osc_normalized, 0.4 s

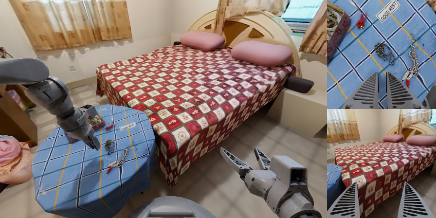R 338 -250 179, 93 2 -36, 0 -100 -4, 119. L 432 366 77, 11 -5 -99, -32 -95 1, 20. Base. Camera 46 26 613, 78 1 -62, 1 -100 -1

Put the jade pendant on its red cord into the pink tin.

[0.000, 0.000, 0.000, 0.000, 0.000, 0.000, -0.98, -0.481, -0.370, -0.026, 0.072, 0.138, -0.026, 0.63, 0.000, 0.000, 0.000]
